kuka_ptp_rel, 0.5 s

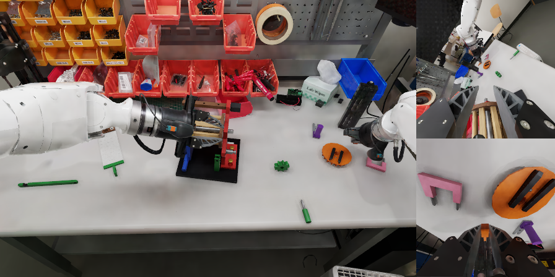R joints 16 -54 -45 -42 -53 -46 2, 692 -403 50, 50 -5 -87, 9 100 0, 14. L joints -54 -61 84 -91 -63 -56 -12, 512 56 222, 26 -87 -42, -65 17 -74, 27. Camera 85 38 672, 67 7 -74, 10 -99 0

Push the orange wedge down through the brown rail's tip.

R: GRIP(0.0)
L: PTP_REL {A1 1.93, A2 5.94, A3 -9.96, A4 -0.60, A5 14.82, A6 5.66, A7 2.14}
L: GRIP(28.0)
